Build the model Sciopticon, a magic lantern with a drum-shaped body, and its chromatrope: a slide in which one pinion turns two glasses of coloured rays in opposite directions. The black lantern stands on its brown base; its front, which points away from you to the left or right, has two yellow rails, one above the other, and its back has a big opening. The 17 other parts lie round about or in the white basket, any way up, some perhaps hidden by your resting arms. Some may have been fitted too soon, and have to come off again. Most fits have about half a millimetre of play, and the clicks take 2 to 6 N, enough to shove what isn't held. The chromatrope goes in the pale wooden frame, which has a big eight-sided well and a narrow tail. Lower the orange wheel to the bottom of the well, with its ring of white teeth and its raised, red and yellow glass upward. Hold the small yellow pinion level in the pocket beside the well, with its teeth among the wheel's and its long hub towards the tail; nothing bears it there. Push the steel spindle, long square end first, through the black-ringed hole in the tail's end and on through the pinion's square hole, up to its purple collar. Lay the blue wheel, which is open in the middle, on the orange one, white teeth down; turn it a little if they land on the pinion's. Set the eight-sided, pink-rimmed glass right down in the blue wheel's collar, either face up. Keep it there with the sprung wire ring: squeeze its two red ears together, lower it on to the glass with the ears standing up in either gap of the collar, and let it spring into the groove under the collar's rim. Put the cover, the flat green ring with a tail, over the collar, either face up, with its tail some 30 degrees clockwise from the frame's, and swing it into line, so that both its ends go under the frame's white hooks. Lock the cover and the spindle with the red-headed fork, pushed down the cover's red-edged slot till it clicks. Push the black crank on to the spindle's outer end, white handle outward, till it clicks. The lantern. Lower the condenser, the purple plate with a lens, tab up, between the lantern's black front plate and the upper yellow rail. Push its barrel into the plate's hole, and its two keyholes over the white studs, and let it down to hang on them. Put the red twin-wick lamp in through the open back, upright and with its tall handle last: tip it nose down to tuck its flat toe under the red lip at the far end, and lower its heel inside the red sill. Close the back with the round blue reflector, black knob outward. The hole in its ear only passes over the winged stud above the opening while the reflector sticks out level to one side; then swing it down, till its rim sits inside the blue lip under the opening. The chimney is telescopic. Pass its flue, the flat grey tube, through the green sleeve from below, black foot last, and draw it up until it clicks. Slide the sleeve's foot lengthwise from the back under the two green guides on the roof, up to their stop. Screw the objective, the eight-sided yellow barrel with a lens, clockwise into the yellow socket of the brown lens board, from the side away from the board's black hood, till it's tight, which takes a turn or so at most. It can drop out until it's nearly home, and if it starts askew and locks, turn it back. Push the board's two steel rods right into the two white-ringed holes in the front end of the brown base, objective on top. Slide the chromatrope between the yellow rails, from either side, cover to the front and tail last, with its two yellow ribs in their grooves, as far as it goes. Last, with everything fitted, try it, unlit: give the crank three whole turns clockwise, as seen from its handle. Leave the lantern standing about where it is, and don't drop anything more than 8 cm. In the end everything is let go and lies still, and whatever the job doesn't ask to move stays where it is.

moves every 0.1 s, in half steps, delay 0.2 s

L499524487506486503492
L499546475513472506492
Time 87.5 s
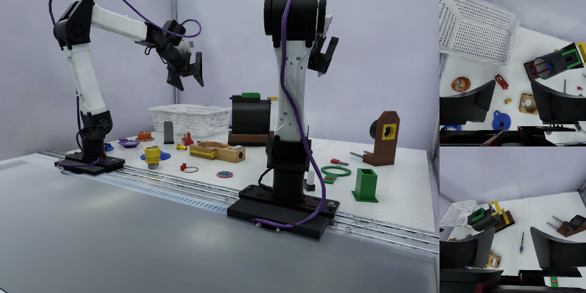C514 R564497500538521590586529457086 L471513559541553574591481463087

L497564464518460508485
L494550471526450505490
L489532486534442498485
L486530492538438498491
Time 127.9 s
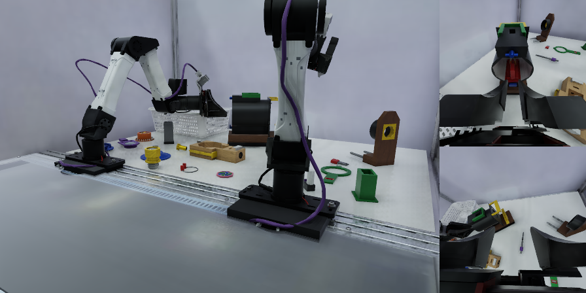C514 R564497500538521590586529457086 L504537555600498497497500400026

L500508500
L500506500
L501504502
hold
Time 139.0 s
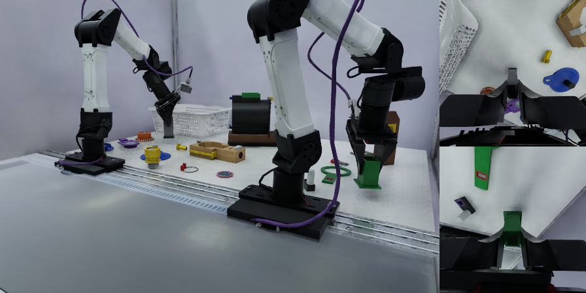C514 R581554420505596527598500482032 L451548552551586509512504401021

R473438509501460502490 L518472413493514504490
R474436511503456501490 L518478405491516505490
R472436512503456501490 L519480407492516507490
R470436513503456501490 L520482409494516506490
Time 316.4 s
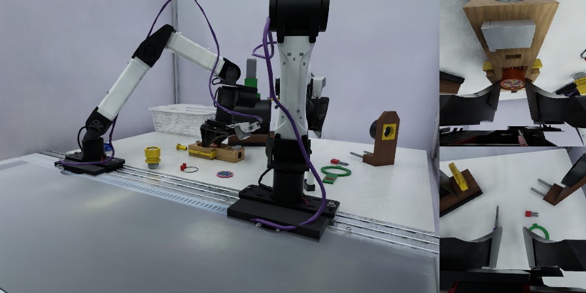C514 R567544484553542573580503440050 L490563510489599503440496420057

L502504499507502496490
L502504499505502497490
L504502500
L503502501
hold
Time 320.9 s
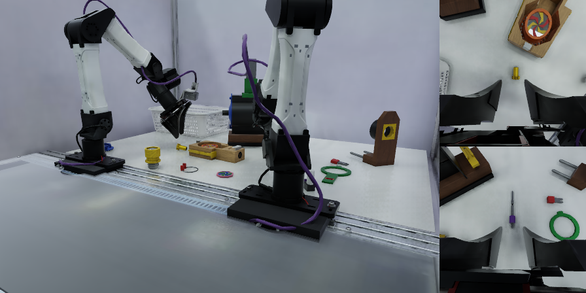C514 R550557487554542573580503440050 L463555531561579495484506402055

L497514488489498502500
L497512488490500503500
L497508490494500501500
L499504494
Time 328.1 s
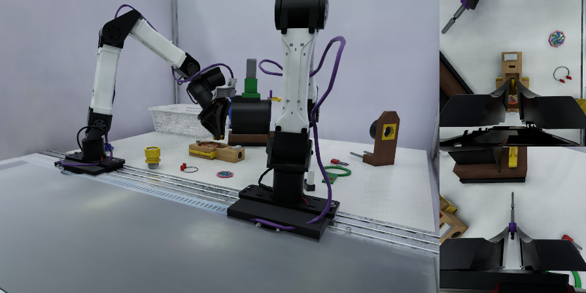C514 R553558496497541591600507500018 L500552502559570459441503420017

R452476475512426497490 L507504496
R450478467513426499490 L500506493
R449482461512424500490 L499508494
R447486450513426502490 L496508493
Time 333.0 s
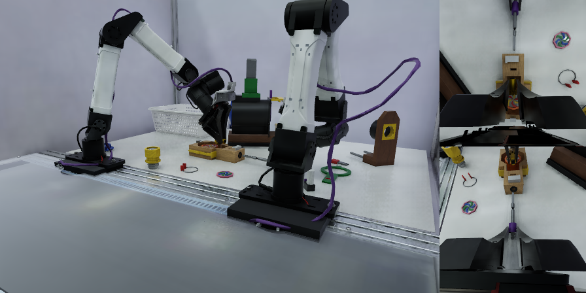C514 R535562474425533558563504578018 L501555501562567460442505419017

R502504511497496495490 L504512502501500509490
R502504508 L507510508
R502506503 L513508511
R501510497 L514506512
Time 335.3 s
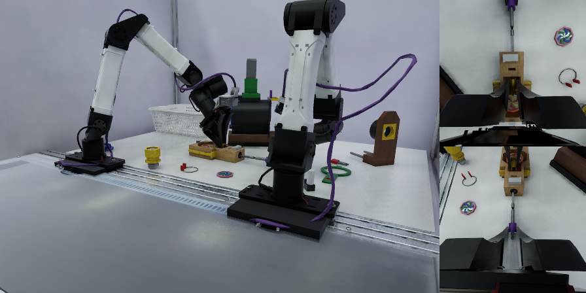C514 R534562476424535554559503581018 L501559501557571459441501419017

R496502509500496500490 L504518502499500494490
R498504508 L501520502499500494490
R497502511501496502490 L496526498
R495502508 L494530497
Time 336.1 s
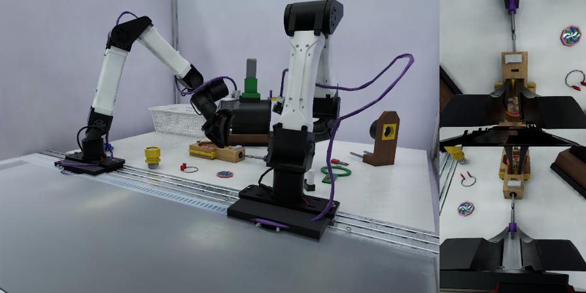C514 R533562479423536552556502583018 L503561502559570460441503419017

L490516494
L490518494
L491514496
L494508497
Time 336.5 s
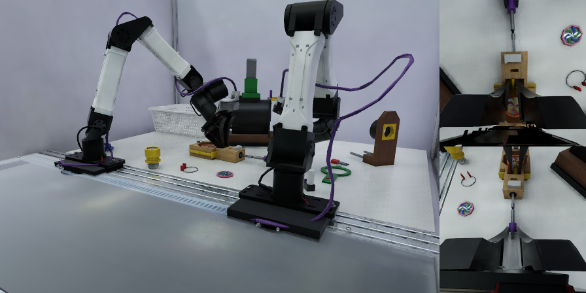C514 R533562479422536552556502583018 L503561502559570460441504419017

hold
hold
hold
hold
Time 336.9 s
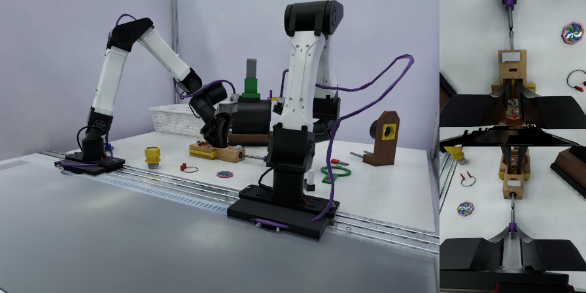C514 R533562479422535552556502583018 L502563502559570459441503419017

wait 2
R494498501
R489498504500502500490
R484498505
R481498504501504502490
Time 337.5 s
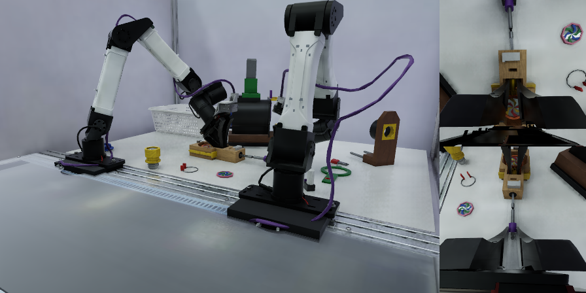C514 R533562479422535552556502583018 L502563501559569459441503420017

R481496504500506500490
R483494503500506500490
R484494505
R487494510
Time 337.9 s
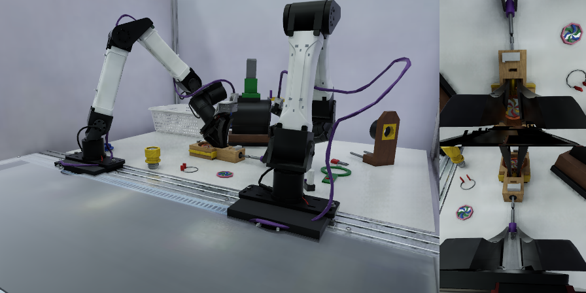C514 R530563480422533553557503582018 L502563501559569459441503420017

R490494511501504495490
R491494512501504495490
R491494512501504495490
R493492511503504494490
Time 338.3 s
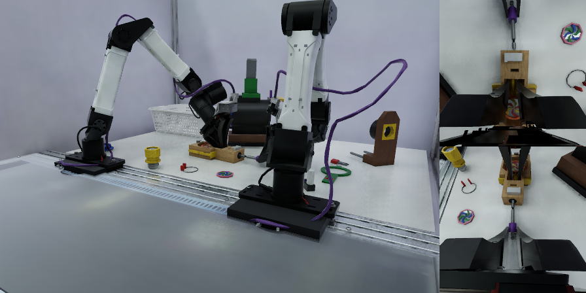C514 R527563481422533553557504582018 L502563501559569459441503420017

R491492512503504494490
R489492513503504494490
R490492515503504494490
R490494515503502494490
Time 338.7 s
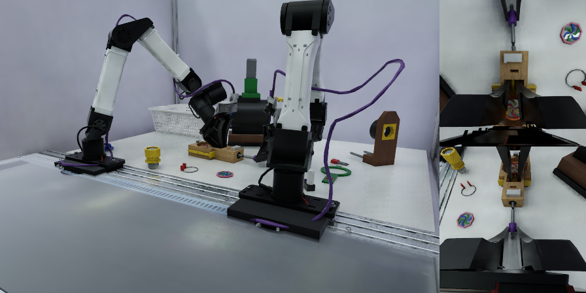C514 R525563482422533553558505581018 L502563501559569458441502419017

R489494516505502492490 L504498500
R491494512505502492490 L506498499
R491494512505502492490 L506498499
R489494513503502494490 L506496499
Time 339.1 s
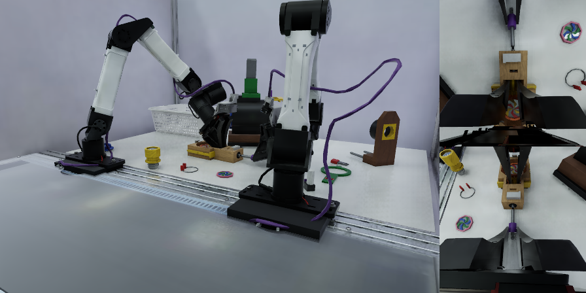C514 R524563484422533553558505581018 L501564501558570458441501419017

R491494512503502494490 L505496501
R491494512504502495490 L505496501
R489496513504502495490 L505498501
R491496512504502495490 L505498501
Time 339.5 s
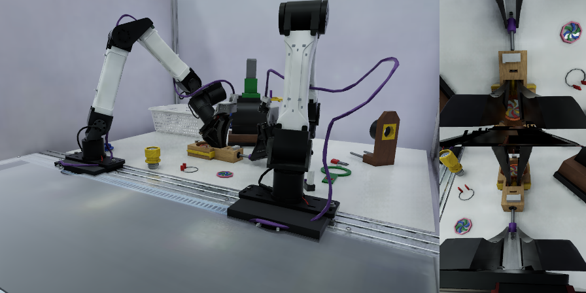C514 R522563485422534553558505581018 L501564501558570458441501419017

R493496509504502495490 L504498502
R496496505505502497490 L506496503
R498496504 L505496501
R499496503505502497490 L505496501
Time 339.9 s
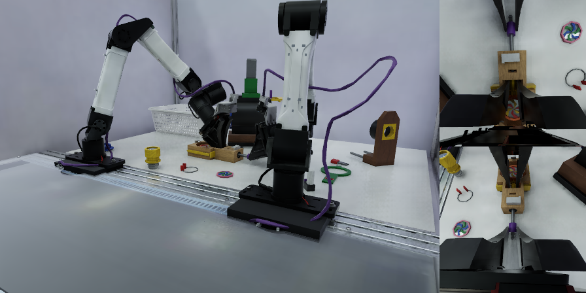C514 R521563486423535554558505581018 L501564501558570458441501419017

R499496503 L504496502
R499496503 L504498502
R499496503 L504498502
R500496500 L504498502
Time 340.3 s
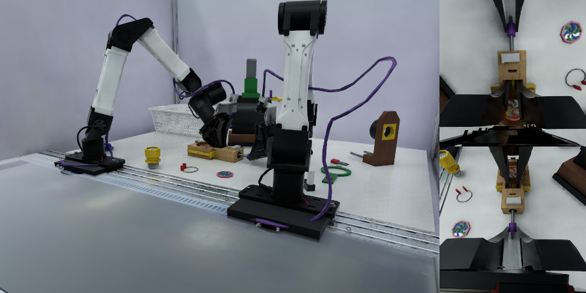C514 R521563487423534554559503581018 L501564502559570459441501419017

R500496500 L504498502
R500496500 L504498502
L504498502
hold
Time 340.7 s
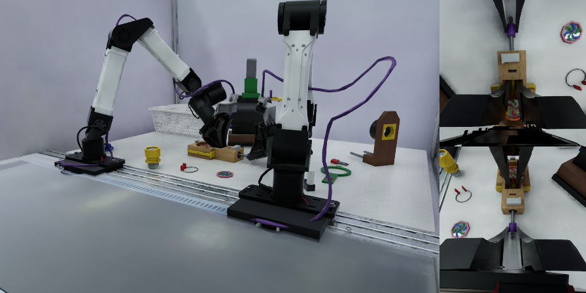C514 R521563487424534555559502581018 L501564502559570459441502419017

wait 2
R498498501502498499490 L502498499
R495496503504498495490 L502498499498496501490
R492496507504496495490 L502498499
R491496508504496495490 L500496500498494501490
R490496511498496501490
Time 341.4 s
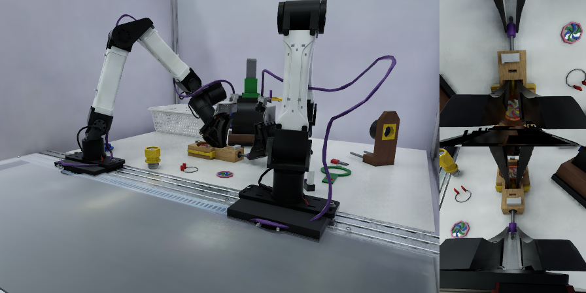C514 R521562487424535555559501580018 L501564502559569459441501419017

R488496512494496506490
R487498513492496507490
R488498512492496507490
R486500511496496505490
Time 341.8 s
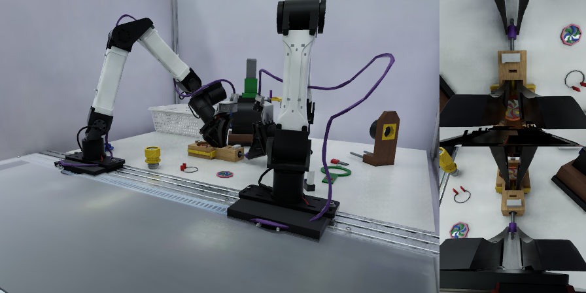C514 R520562488425536555559501581018 L502563502559569459443500418017

R485500514499496503490
R485500514
R485500514
R487498513504494502490
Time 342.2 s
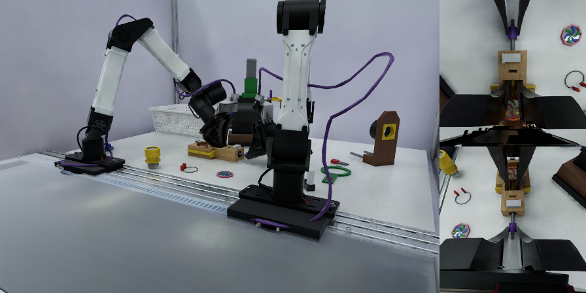C514 R520562488425537555560503580018 L501564502559569459443500418017

R487498513505494504490
R487498513505494504490
R487498513505494504490
R487496513506494503490
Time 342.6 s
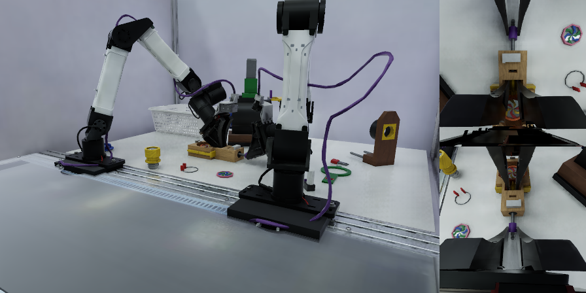C514 R519562488425537555560504580018 L501564502559570459443500418017

R488496512506494503490
R488498512506494503490 L501496497503500498514
R488498512506494503490 L501496497503500498505
R488498512506494503490 L501496497
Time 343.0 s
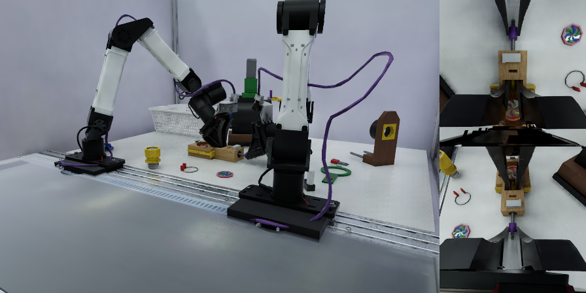C514 R519562488425537555560504580018 L501564502559570459443500418017

R492498510505494504490 L496498498
R492498507502494503490 L495500496
R494496506502496503490 L495498496
R493494504 L495498496
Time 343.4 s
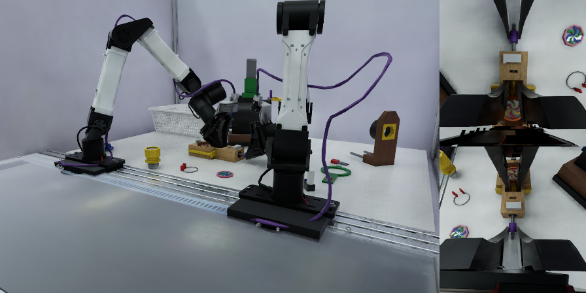C514 R519563489425537555560503580018 L502563502560569460444502417020

R495494503 L497498495
R497494502 L497498495
R497494502 L497500495
R498494501 L497500495
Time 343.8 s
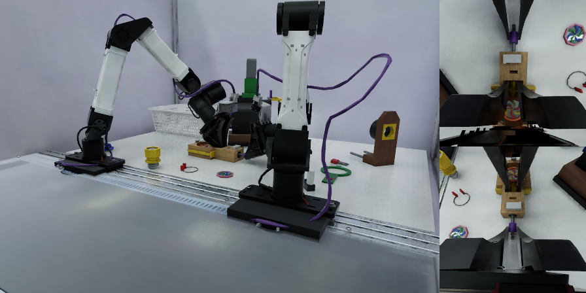C514 R518563489424536554559503581018 L502563502560570461444503417020

R498496501 L497500495
R500496500 L496502498
L496502498
L496502498
L496502498
L496502498
L497502499
L497502499
L497502499
L497502499
L497502499
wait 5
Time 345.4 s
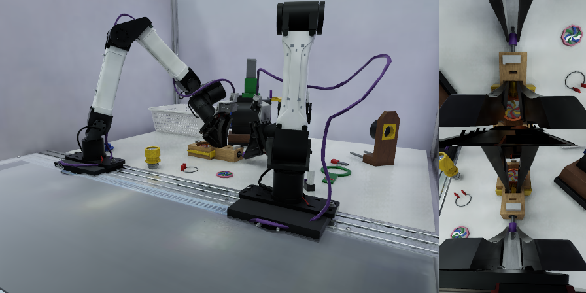C514 R518562489423536553558504581018 L502563501560569460443502418020

R498498504498500504490
R492496507491500508490
R489496509486500511490
R486496511482500513490
R484496512484500512490
R479498512484500512490
R479498512486500511490
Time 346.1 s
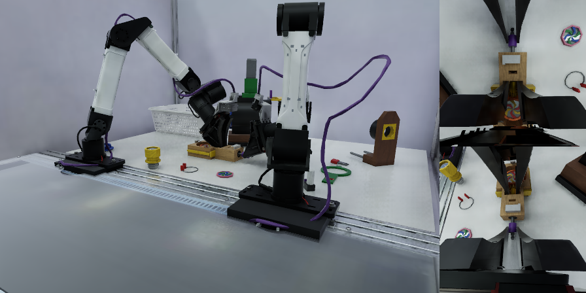C514 R517562490422535552558511581018 L502563501560569460443502418020

R478498513486500511490
R483498510489500509490
R488500507493500504490
R491500505
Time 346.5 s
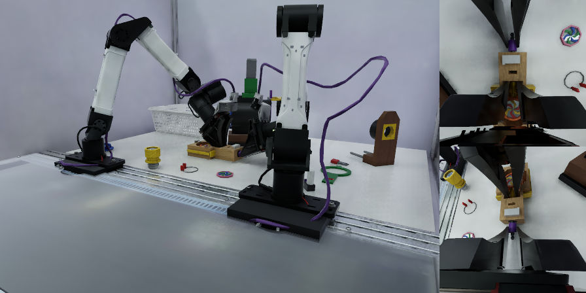C514 R515562491420535549557520579018 L502563501560569460443501418020

R493500504
R493500504
R493500504
R493500504
R495500503
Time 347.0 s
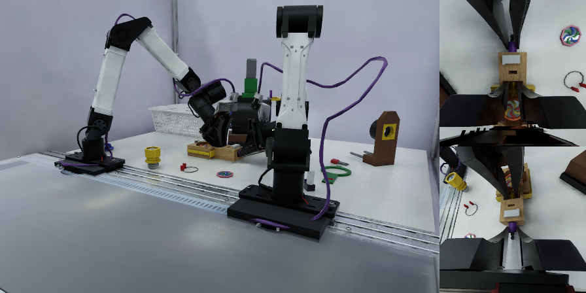C514 R514562492420534549557523579018 L501563501560569460443501418020

R495500503 L501504502
R497500502
R497500502502498499514 L501504502
R497500502502498499513 L501504502
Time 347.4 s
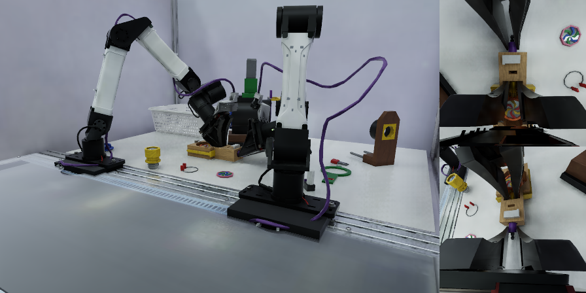C514 R514562492419534548557524578018 L501563501560569460443501418020

R497500502502498499512 L501504502
R510516497495506496500 L502502503
R513518495494508494500 L504502502
R513518495494508494500 L504502502
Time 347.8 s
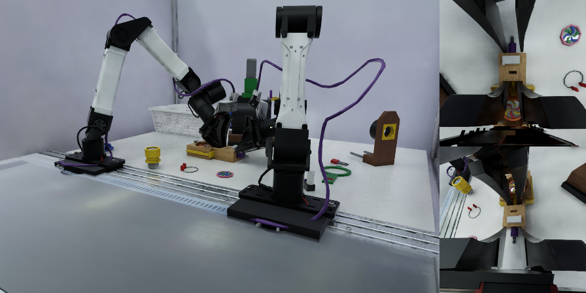C514 R512559493417531546554522581030 L501563501559570460443501417020

R513518495494506494500 L504502502
R529500485494506494500 L499476505
R543482475495506496500 L492450510
R540472462489508490505 L474430515501498502500
R532460456488506484505 L456408517503498505500
R505468453484504477513 L433408524505494509511
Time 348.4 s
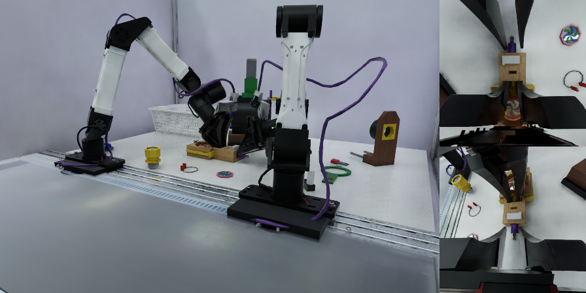C514 R514559491418533547555523580030 L501562501559570460443500418020

R495486452478506471510 L416420527507492512511
R489502453474508469507 L403442525508490518508
R487510450472510468510 L395460523509490523509
R490512448469514467509 L386472523509488527509
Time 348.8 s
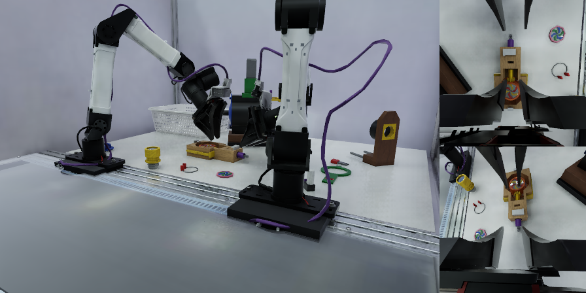C514 R516552487421539548558520579043 L495552504559571462445501417030

R493514446468516466507 L383480523510488529506
R494518443465518465510 L375486521509488532510
R495520440465518465510 L370492516509490532509
R499520443465518465507 L371496514508490533507
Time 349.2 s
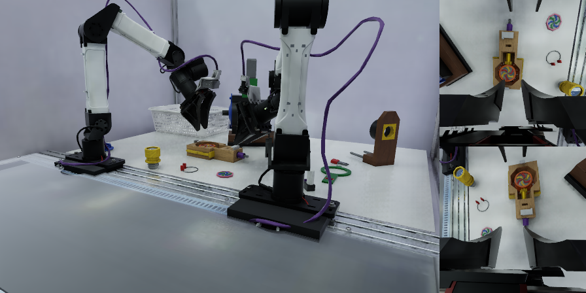C514 R512550483428552546561516577053 L484545508557575467449501414039

R501516443467520464510 L368498513508490533509
R503510447469520463509 L370498512508490533509
R505502453471520463507 L370500512508490533506
R507496456475520461510 L369502510506490534509
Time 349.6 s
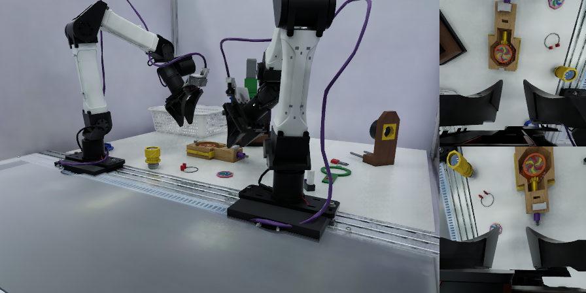C514 R507551475439568540566516573068 L469542512551582475455501411053

R508494458477520460509 L368504509506492534509
R510494457477520460506 L370504505506492534507
R510494457477520460500 L369506503506492534510
R512492458477522460500 L368506501504492535509
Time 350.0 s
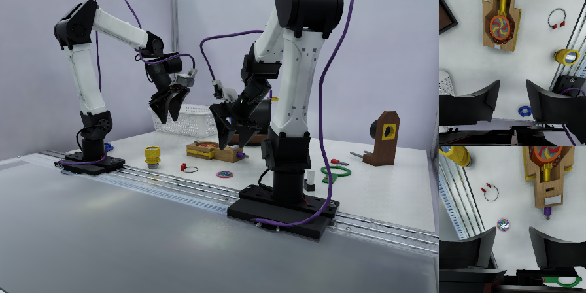C514 R504551469451580534570513570080 L455540517545588482461501408064

R512492458478520459500 L370508500504494535506
R514498457478520459500 L370510500503494536509
R515506459477520460500 L371512498503494536509
R518510459478520462500 L374512496502494534506
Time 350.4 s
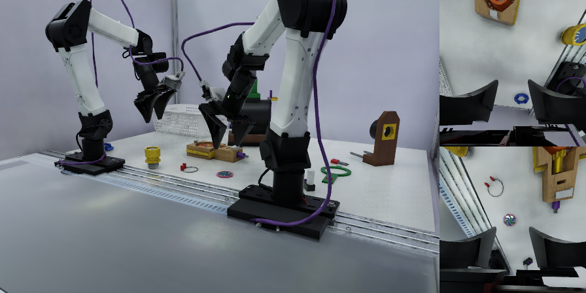C514 R501549464462587530574509567080 L442540521538592489466503406073

R520524472483518468500 L374514496502496534505
R521536485489514474500 L375514493502496534505
R523546496493512481500 L378516493501496532500
R522540498497510483500 L378518491501496532500
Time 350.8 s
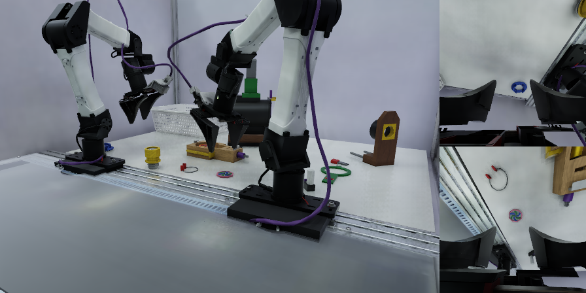C514 R498550459473594523577506564080 L427541524529596495472504404082

R522528498499508487500 L381520491501498532500
R519514500500506488500 L385520491499498533500
R517510501500504488500 L392524494499500531500
R521510499500504488500 L403526497500500528500
